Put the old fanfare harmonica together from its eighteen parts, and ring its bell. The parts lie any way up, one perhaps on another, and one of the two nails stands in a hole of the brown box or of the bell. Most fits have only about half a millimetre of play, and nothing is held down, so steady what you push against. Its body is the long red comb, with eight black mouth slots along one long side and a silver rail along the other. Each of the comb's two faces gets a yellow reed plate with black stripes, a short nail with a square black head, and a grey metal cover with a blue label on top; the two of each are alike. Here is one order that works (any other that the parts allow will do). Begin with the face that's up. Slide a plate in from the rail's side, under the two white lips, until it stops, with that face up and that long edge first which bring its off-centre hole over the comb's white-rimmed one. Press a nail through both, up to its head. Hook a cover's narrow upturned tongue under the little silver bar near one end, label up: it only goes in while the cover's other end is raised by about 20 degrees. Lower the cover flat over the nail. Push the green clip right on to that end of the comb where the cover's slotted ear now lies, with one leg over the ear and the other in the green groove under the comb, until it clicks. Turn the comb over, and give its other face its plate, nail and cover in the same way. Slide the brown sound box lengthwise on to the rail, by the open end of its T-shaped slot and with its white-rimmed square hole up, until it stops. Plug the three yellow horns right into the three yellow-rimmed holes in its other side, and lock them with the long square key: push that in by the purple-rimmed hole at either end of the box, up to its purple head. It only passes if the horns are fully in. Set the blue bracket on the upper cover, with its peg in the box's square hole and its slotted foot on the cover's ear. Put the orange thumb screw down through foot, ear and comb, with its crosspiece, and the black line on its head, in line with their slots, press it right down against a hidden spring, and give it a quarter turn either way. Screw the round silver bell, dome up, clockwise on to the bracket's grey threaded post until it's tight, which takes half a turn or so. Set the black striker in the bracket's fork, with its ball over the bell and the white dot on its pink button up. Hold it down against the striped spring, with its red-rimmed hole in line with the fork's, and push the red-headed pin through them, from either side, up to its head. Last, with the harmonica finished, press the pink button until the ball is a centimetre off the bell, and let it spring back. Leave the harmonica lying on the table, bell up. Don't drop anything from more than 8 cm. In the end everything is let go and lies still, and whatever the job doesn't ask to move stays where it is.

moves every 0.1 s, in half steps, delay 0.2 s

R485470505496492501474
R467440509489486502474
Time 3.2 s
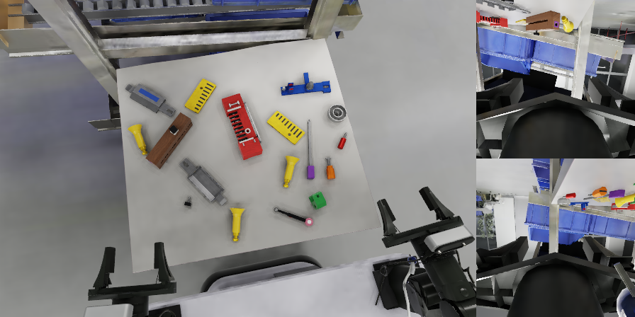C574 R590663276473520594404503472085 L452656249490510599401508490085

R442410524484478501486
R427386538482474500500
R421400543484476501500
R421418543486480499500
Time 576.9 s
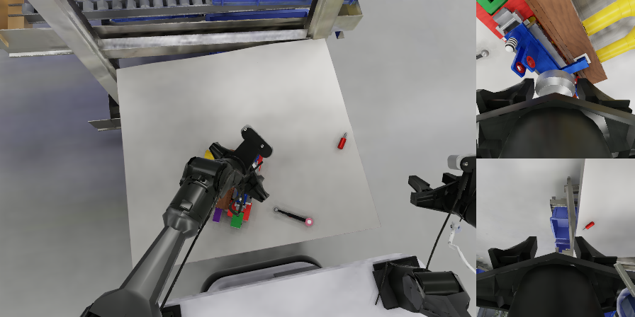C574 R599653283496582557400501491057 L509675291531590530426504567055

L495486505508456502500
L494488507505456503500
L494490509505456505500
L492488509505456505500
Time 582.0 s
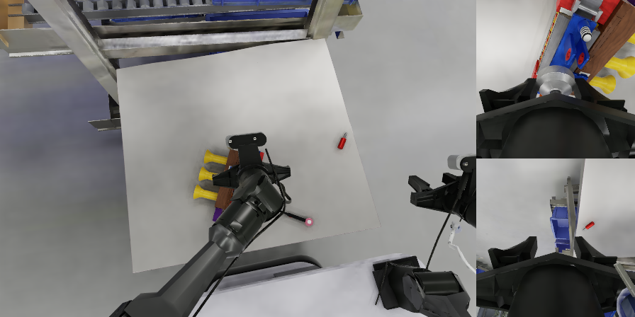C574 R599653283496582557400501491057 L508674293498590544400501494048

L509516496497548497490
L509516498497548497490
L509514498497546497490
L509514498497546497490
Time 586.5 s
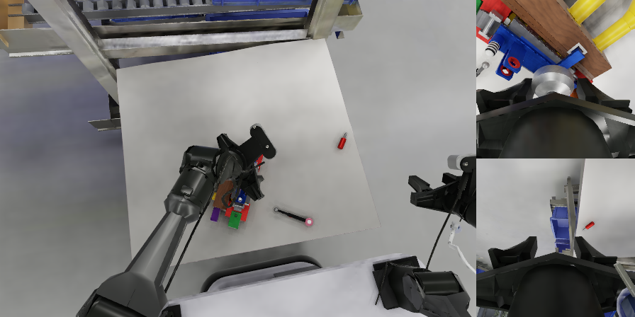C574 R599653283496582557400501491057 L511676293534591522443502582055

L486478491492454510500
L483480492492454510500
L483482492492454510500
L482484490491454512500
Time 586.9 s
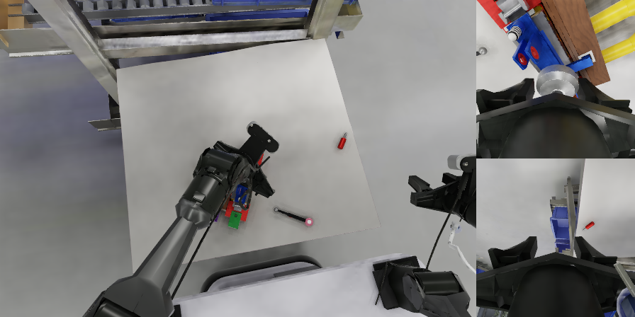C574 R599653283496582557400501491057 L510676292525594524423504564055

L482484490494462511500
L482484490494468511500
L482484490494474509500
L482482490494476509500
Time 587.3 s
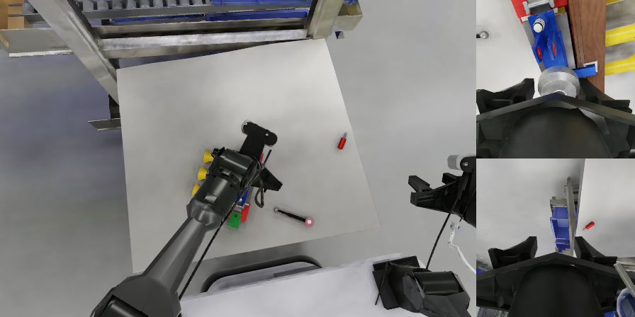C574 R599653283496582557400501491057 L510677292516596524410504543055

L482482488496486509500
L482482488498494510500
L483482486500500510500
L483484486500502510500
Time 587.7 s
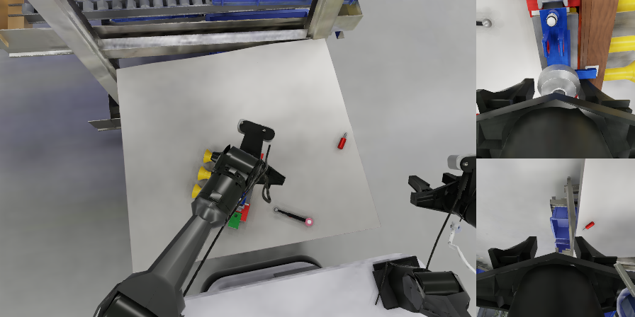C574 R599653283496582557400501491057 L510677293513596524406505533055

L483484486500502510500
L484484486498502508500
L488486491
L491490494
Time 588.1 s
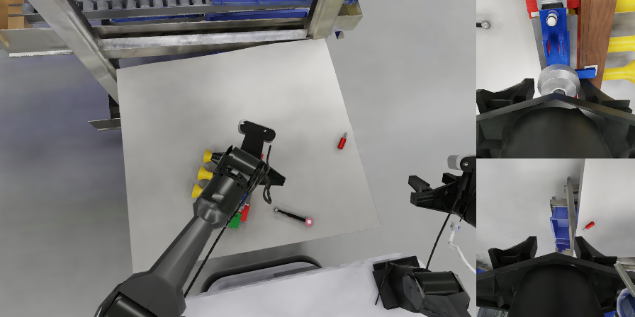C574 R599653283496582557400501491057 L509676292511597524406502534055

L496496501
L500496508
L502498509
L502498509
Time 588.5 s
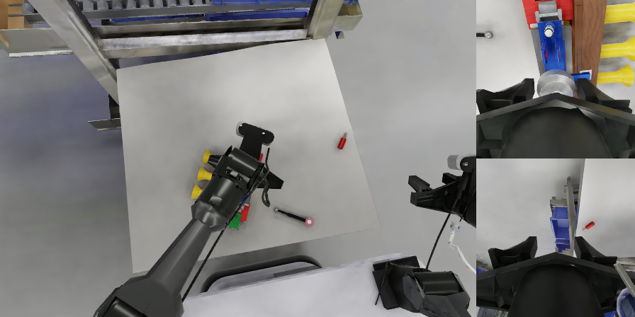C574 R599653283496582557400501491057 L508675290509597521406501534055

L503498507
L501498506
L501500504
hold
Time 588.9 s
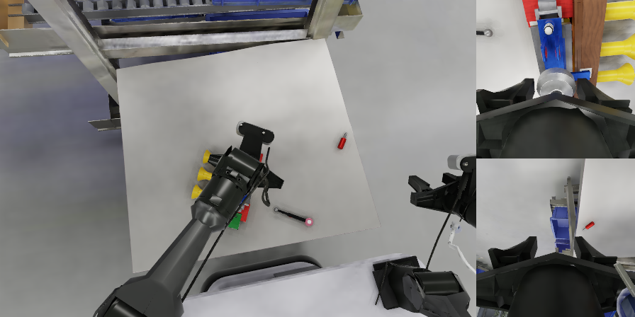C574 R599653283496582557400501491057 L508675290509597522406501534055

hold
hold
L496500501502498498460
L492502500505496497460
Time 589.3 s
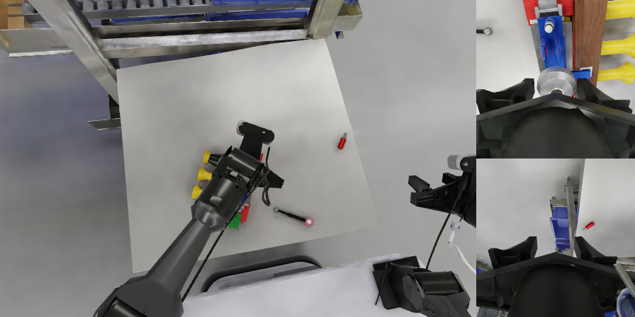C574 R599653283496582557400501491057 L508675291510597522406501534055

L494502499505496497460
L497504497500498498460
L497510495498498500460
L497516495
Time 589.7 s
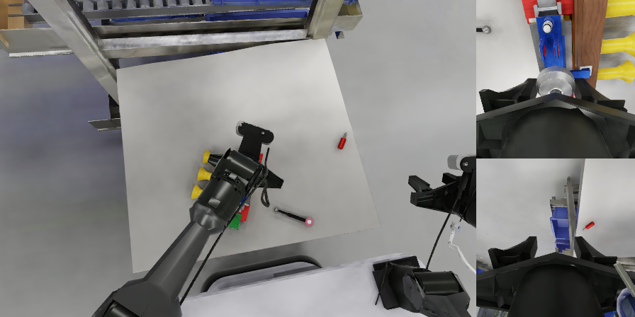C574 R599653283496582557400501491057 L508675291511596525406502534048

L497518495
L497512495498510500490
L497510495498524500490
L497510495498536502490
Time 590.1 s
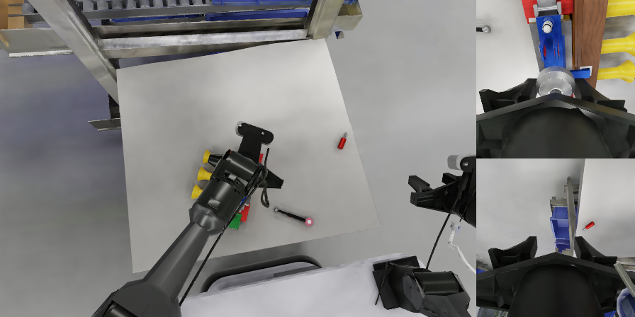C574 R599653283496582557400501491057 L508675291511596525406502535048

L497510495498540502490
L499508496498542502490
L501506496497544503490
L501506496498532502490
